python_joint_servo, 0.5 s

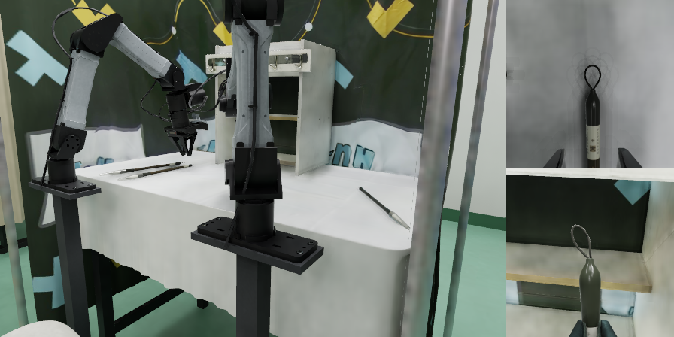R joints 42 98 44 60 33 -6, 407 -57 243, 98 16 9, 16 -99 4, 6. L joints -11 106 74 -45 -2 -10, 377 234 55, 21 -1 -98, -1 -100 1, 25. Camera -443 -601 237, 81 55 -20, 57 -82 1
right.servo_j([0.732, 1.718, 0.774, 1.053, 0.568, -0.107])
right.gripper.move(0.006)
left.servo_j([-0.190, 1.859, 1.284, -0.792, -0.033, -0.182])
left.gripper.move(0.025)

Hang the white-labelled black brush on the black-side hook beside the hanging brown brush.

right.servo_j([0.721, 1.852, 0.829, 1.401, 0.535, -0.212])
right.gripper.move(0.000)
left.gripper.move(0.024)
